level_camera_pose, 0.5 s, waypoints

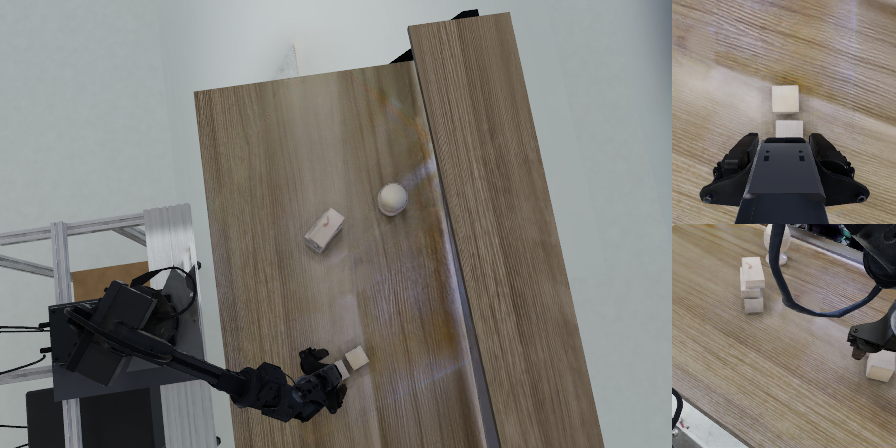R -7 993 -55, 33 93 19, 48 1 -88, 50. Camera 1045, 0 98 18, 100 0 0
R498748236533593519548501412050

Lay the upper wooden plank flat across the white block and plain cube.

R496732265535588532568499427050
